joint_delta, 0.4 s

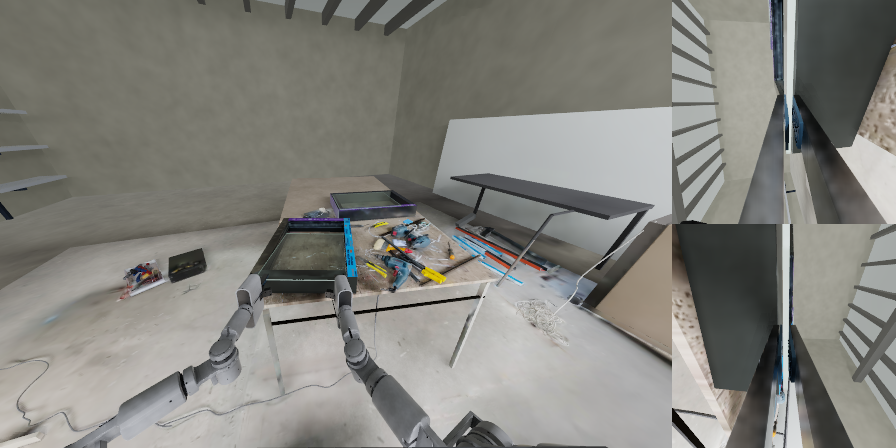R joints -71 116 70 -50 63 -24 -164, 657 -7 112, 98 15 -12, 12 0 99, 4. L joints -102 -79 140 -87 66 47 3, 661 294 112, 99 -1 -13, -13 0 -99, 4. Torso joints 200. Base. Camera 49 -1 668, 90 0 -44, 0 -100 0

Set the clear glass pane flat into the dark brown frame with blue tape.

R503499498503510500493513 L497500501497489502510513 B500500500
